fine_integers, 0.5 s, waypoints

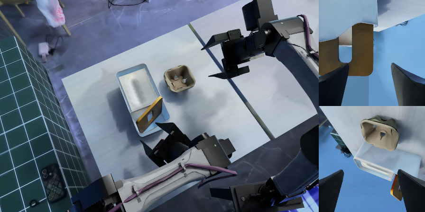R 430 -174 174, 32 36 -88, -90 -16 -40, 86. L 225 43 136, 52 45 -72, -67 74 -2, 67. Camera 81 42 762, 35 -5 -94, -14 -99 0
42991,-17382,17380,-20757,16270,-470,8596,22475,4307,13576,-8676,22412,3252,6738

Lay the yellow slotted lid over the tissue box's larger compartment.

42999,-17381,17364,-20751,16275,-470,8624,25083,4194,13553,-7892,22212,3444,6640
